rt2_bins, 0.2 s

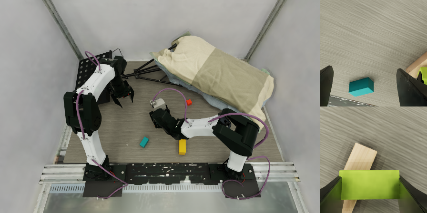R 282 41 41, 75 37 -55, 47 -88 3, 50. L 337 213 114, -1 0 -100, 51 -86 -1, 62. Camera -111 12 854, 49 2 -87, -1 -100 -3

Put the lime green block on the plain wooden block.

0 128 128 128 128 127 128 141 128 128 128 128 128 128 73
